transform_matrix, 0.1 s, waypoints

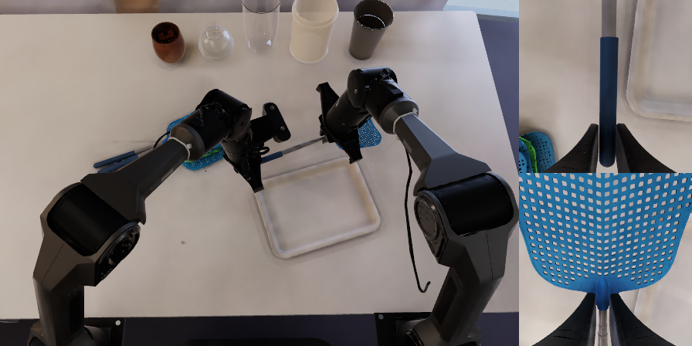R 400 -157 78, 11 16 -98, -92 -36 -16, 9. L 338 8 78, 5 -14 -99, -94 -35 0, 13. Camera 2 -7 858, 38 -1 -93, -1 -100 0
right matrix: 0.377 -0.920 0.108 0.400 -0.920 -0.359 0.158 -0.157 -0.107 -0.159 -0.982 0.078; gripper: 0.009
left matrix: 0.349 -0.936 0.053 0.338 -0.925 -0.353 -0.139 0.008 0.148 0.000 -0.989 0.078; gripper: 0.013

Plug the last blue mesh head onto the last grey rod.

right matrix: 0.383 -0.921 0.066 0.384 -0.913 -0.366 0.181 -0.137 -0.143 -0.129 -0.981 0.077; gripper: 0.000
left matrix: 0.368 -0.928 0.068 0.340 -0.907 -0.374 -0.192 -0.015 0.204 0.009 -0.979 0.083; gripper: 0.000
